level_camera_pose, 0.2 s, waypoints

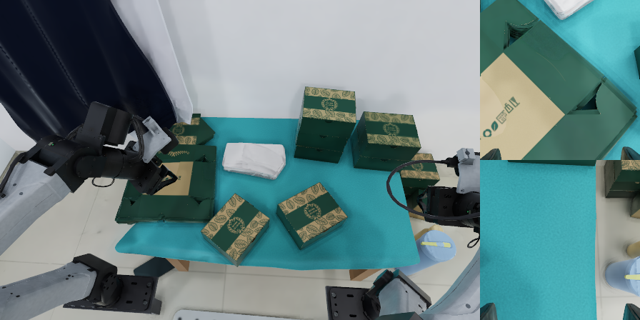R 382 538 243, 4 83 55, 100 1 -9, 60. L -197 551 337, 41 83 38, 69 0 -72, 59. Camera 738, -3 84 55, 100 4 0
R595634311504583555600501491060 L451638334541583538569500428059

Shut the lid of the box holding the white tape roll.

R596632311506582557599500490060 L451638334540583538569500428060
